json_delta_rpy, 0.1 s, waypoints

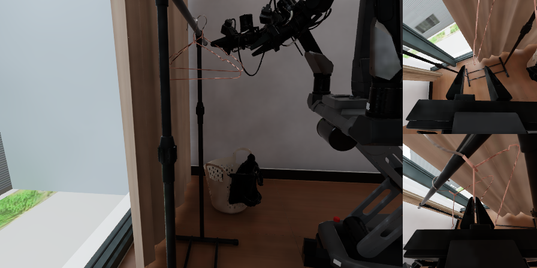R 533 -25 488, 88 46 -13, 26 -68 -68, 4. L 356 176 439, 85 7 -52, -14 -92 -37, 41. Camera 360 1087 361, 20 -95 -24, -98 -20 -1

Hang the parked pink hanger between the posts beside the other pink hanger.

{"right": {"position": {"x": 14.6, "y": -5.4, "z": -20.0}, "rotation": {"roll": -0.1, "pitch": 0.2, "yaw": 0.2}, "grip": 0.00}, "left": {"position": {"x": 0.0, "y": -0.3, "z": 0.2}, "rotation": {"roll": -0.4, "pitch": -0.6, "yaw": 0.0}, "grip": 0.45}}
